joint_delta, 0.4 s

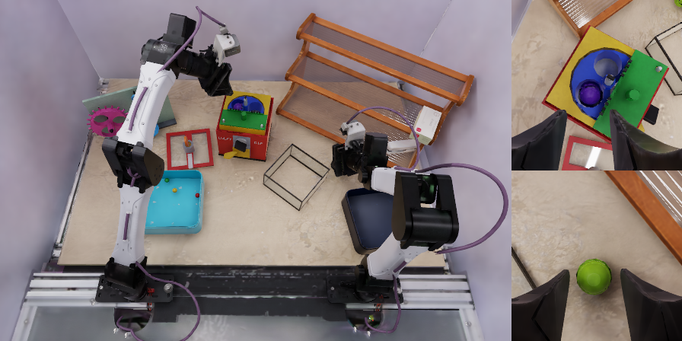R joints -4 96 40 14 -18 -15, 391 -286 39, 72 26 -64, 34 -94 0, 51. L joints -15 137 155 -67 41 39, 508 69 257, 30 -76 -57, -93 -36 -1, 43. Camera -155 3 963, 48 -2 -88, 0 -100 2

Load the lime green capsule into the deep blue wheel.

R500500500496500500497 L500500497500500500501
